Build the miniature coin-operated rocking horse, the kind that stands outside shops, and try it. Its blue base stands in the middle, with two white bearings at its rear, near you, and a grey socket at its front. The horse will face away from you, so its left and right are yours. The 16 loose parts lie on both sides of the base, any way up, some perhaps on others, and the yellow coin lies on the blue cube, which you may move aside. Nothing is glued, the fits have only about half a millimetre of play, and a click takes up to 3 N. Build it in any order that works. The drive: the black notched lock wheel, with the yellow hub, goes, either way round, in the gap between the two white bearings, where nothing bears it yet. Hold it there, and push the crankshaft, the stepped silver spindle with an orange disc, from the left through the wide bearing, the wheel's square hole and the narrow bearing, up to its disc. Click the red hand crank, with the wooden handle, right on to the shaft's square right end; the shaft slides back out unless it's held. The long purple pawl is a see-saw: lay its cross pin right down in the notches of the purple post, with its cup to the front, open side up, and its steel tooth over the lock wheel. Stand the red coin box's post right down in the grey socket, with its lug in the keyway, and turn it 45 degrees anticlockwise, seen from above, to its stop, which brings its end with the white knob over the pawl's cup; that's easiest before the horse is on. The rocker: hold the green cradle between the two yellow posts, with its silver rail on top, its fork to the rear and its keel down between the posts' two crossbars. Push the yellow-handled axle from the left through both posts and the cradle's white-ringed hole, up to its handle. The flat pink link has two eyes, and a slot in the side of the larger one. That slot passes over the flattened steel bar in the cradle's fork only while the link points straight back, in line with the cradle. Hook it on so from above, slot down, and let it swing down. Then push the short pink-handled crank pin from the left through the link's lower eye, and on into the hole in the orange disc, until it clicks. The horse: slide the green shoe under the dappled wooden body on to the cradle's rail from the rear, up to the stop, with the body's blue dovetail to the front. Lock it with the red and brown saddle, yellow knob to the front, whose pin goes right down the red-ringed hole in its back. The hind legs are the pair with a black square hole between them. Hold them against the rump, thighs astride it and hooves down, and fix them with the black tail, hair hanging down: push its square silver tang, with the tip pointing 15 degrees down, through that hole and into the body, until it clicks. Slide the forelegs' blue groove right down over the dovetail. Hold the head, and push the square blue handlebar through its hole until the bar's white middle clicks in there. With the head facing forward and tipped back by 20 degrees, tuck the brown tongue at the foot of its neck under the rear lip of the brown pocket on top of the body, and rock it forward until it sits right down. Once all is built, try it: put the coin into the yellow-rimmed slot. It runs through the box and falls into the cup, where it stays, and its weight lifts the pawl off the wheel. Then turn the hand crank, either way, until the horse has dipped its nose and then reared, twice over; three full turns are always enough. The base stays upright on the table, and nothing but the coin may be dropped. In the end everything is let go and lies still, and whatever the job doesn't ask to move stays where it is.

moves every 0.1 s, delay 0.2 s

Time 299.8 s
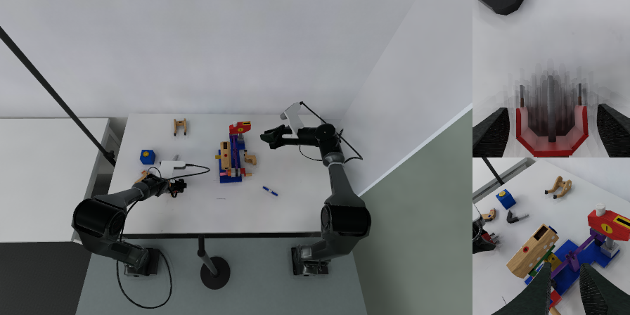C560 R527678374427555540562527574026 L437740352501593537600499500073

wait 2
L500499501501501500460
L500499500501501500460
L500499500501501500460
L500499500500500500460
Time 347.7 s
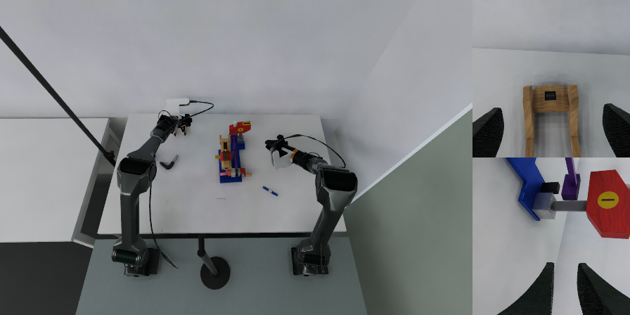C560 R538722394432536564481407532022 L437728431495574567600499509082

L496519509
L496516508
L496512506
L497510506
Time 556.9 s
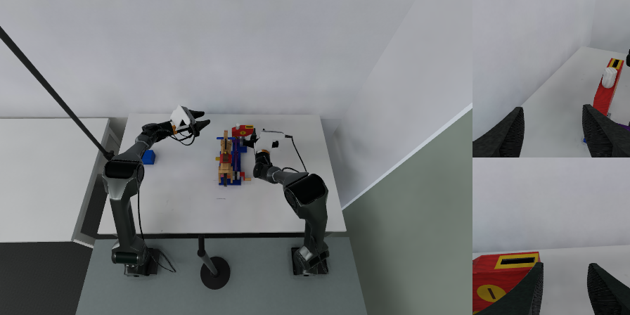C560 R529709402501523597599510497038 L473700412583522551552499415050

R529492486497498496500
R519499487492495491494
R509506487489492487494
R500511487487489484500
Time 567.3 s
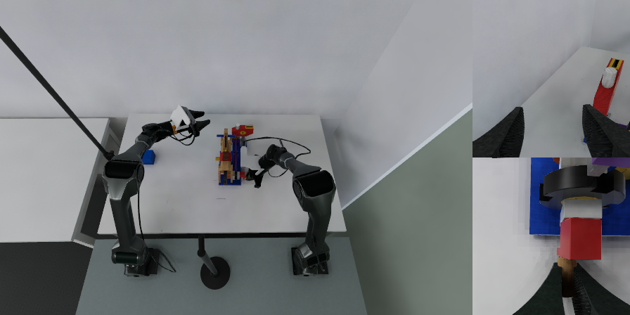C560 R517741360459591501502500600012 L473700412583522551552499415050

R499482494
R500480500
R500479505
R499482512
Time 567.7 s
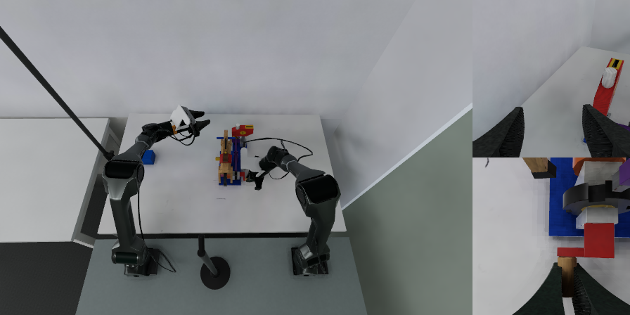C560 R517736357459591501502499600012 L473700412583522551552499415050

R499484517
R499490521
R499496522
R499499516
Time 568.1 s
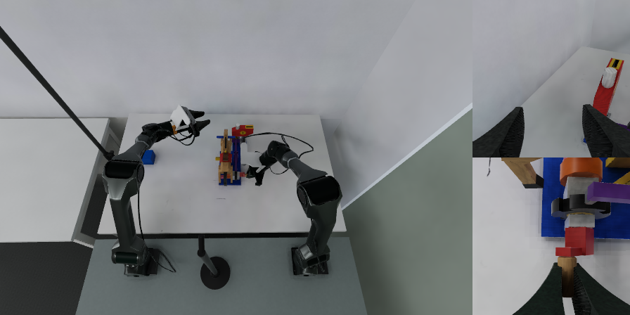C560 R517731361459591501501499600012 L473700412583522551552499415050

R499503515
R499506513
R499507513
R499506510
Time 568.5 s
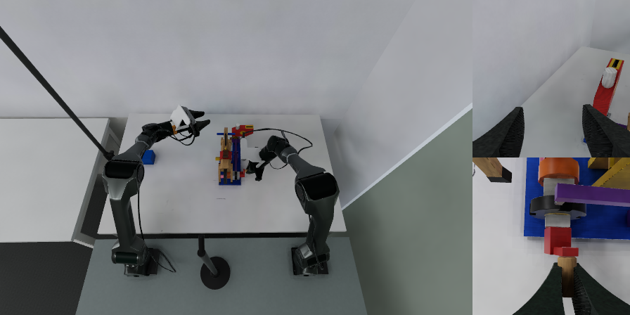C560 R517732365459591501501500600012 L473700412583522551552499415050

R499507508
R499508507
R499509507
R499510507
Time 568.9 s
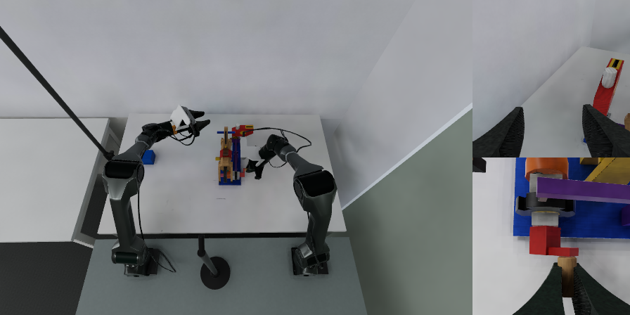C560 R517734367460591501502500600012 L473700412583522551552499415050

R499507505
R499504504
R499501504
R499501504
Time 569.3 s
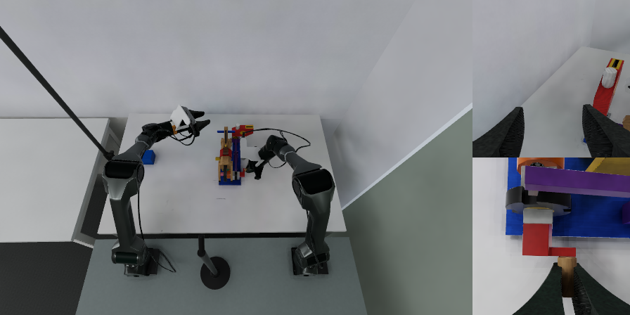C560 R517736368460592501501500600012 L473700412583522551552499415050

R499501504
R499500503
R499499503
R499499503
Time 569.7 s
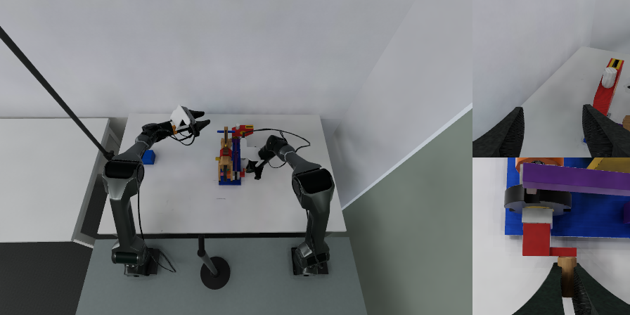C560 R517736368460591500501500600012 L473700412583522551552499415050

R499499503
R499499502
R499499501
hold
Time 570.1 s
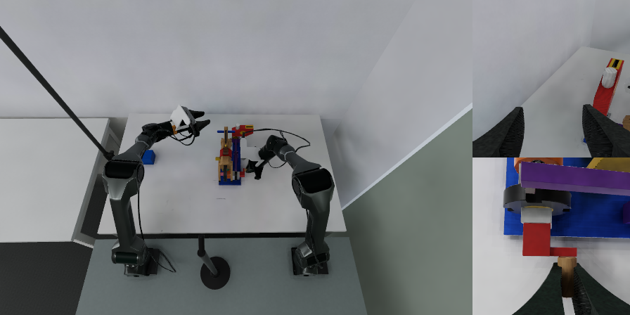C560 R517737368459591500501500600012 L473700412583522551552499415050

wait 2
R499505499501501501490
R498512498
R499516493
R499517488
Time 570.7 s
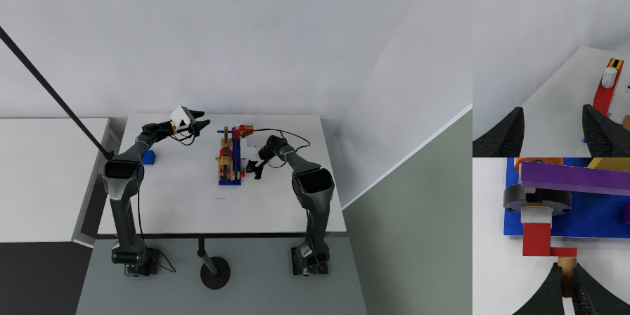C560 R517737368459591501501500600012 L473700412583522551552499415050

R500514482
R500509479
R500501477
R500495476
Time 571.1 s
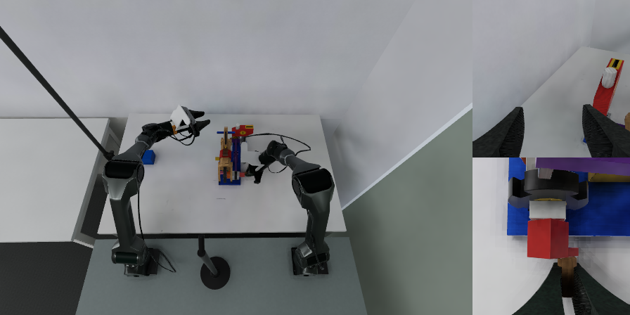C560 R517741365458591503505499600012 L473700412583522551552499415050

R500489478499497499490
R500481481499497499490
R500476490500497500490
R500473498
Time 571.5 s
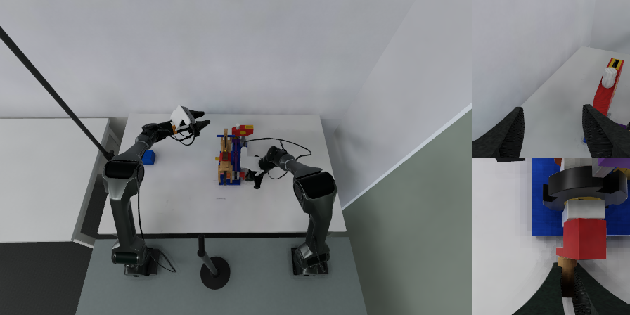C560 R517740359459591502504500600012 L473700412583522551552499415050

R500475508
R501478515
R501484520
R502491522
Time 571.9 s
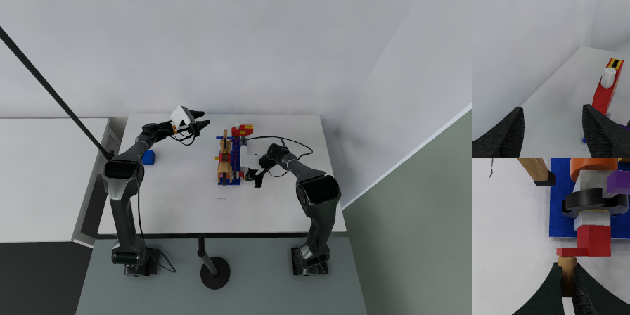C560 R516733359458591500502501600012 L473700412583522551552499415050

R502501519
R502506517
R502511515
R502515512
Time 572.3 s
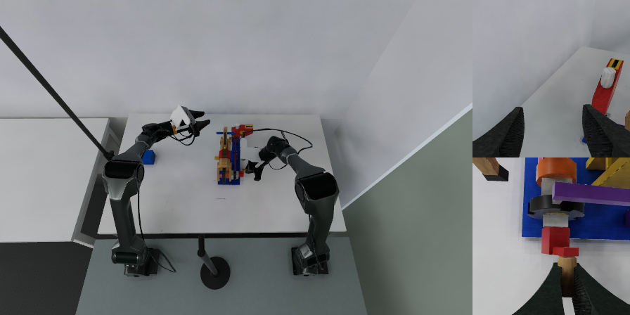C560 R516732366458591502503500600012 L473700412583522551552499415050

R502517506
R501520501
R501519494
R502519488
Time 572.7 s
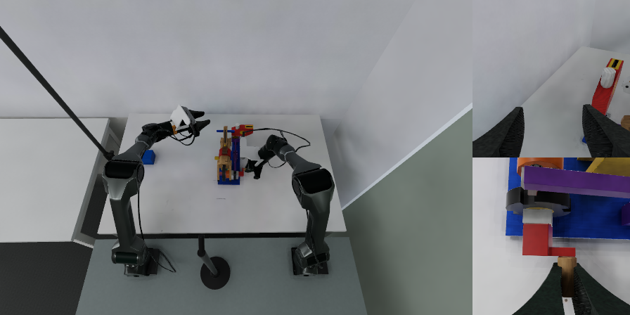C560 R516737368458591501502500600012 L473700412583522551552499415050

R502514482
R502509479
R502504483
R502498483500497498490
